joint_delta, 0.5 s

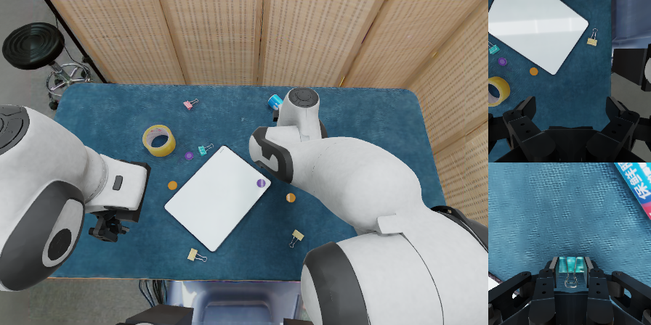R joints 20 38 -6 -106 6 144 -43, 617 -96 32, -1 0 -100, 13 -99 0, 29. L joints 0 -40 0 -153 0 113 44, 335 250 322, 0 1 -100, -100 0 0, 85. Camera 245 5 861, 37 3 -93, 10 -99 1

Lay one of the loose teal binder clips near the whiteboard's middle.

R553419499422488498558471
